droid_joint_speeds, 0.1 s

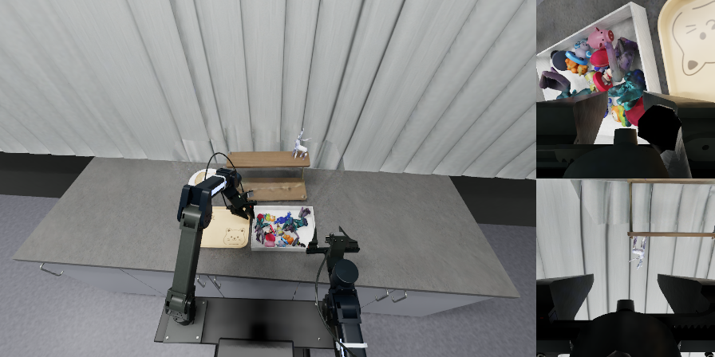R joints 1 4 3 -3 -1 0, 244 -236 276, 100 3 -6, -3 100 -1, 84. L joints -14 138 107 -69 33 9, 383 62 108, -30 -50 -81, 21 80 -56, 37. Camera -107 -34 987, 63 2 -77, 2 -100 0

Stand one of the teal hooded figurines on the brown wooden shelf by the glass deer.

[0.00, 0.00, 0.00, 0.00, 0.00, 0.00, 0.00, 0.00, -0.02, -0.04, 0.04, 0.02, -0.04, 0.57]
